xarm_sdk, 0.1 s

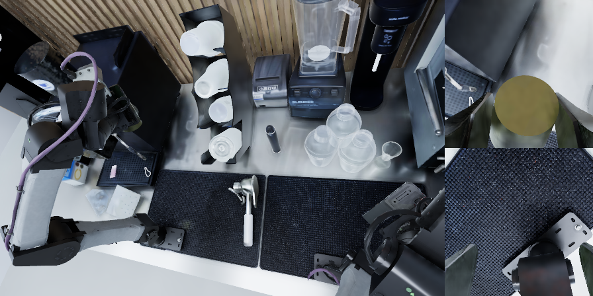R 94 -370 237, 44 -34 -83, -69 -71 -8, 87. L 289 278 386, 80 39 -46, 40 -91 -9, 51. Camera 7 -201 810, 38 36 -85, 18 -93 -32
right.set_servo_cartesian([94.2, -370.0, 236.6, -174.5, -33.3, -47.2])
right.set_gripper_position(850)
left.set_servo_cartesian([288.6, 278.2, 386.3, -169.3, -62.1, 14.0])
left.set_gripper_position(501)

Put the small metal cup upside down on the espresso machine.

right.set_servo_cartesian([94.3, -370.2, 236.5, -174.4, -33.3, -47.3])
left.set_servo_cartesian([328.8, 358.6, 428.6, -170.6, -76.5, 33.9])
left.set_gripper_position(323)
